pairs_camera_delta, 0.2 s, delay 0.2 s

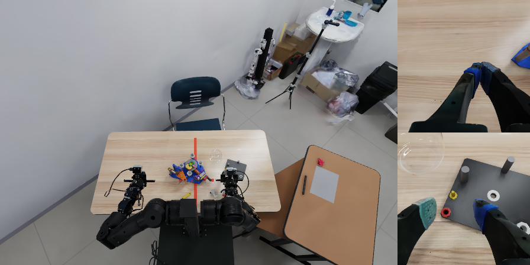R 191 256 1366, 1 -46 89, 100 -1 -2, 38. L -319 234 1202, 1 -33 95, 100 1 -1, 0. Camera 1359, -1 -53 -85

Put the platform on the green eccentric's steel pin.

R: position x=+9 y=-10 z=+16 rotation rx=+0.5 ry=+1.3 rz=+2.9 grip=+1 | L: position x=+0 y=+0 z=+0
